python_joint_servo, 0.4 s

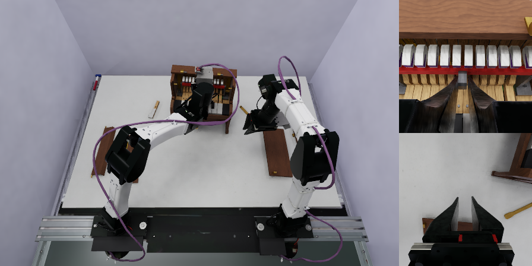R joints 11 107 96 -78 -10 94, 338 -178 162, -2 15 -99, 99 11 0, 20. L joints -41 117 90 13 -35 -8, 506 -2 214, 98 -8 -20, -8 -100 1, 10. Camera -159 19 971, 51 -1 -86, 1 -100 1
right.servo_j([0.185, 1.872, 1.683, -1.369, -0.169, 1.639])
right.gripper.move(0.020)
left.servo_j([-0.724, 2.046, 1.563, 0.234, -0.615, -0.146])
left.gripper.move(0.010)

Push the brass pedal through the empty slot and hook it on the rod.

left.servo_j([-0.725, 2.039, 1.553, 0.237, -0.617, -0.147])
left.gripper.move(0.030)
